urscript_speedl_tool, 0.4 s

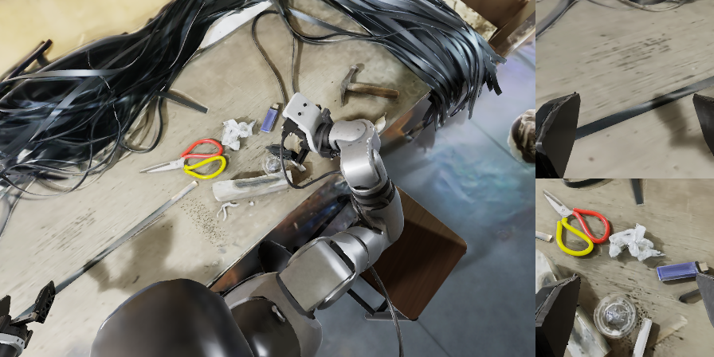R 25 569 265, -71 60 37, 48 3 88, 80. L -439 595 -46, -19 62 76, 95 -9 31, 80. Camera 711, 0 96 28, 100 0 0

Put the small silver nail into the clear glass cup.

speedl(in_tool([-0.056, 0.029, -0.016, -0.13, -0.20, 0.16]), a=5) # right
rq_move(176) # right
speedl(in_tool([0.000, 0.000, 0.000, 0.00, 0.00, 0.00]), a=5) # left
rq_move(0) # left
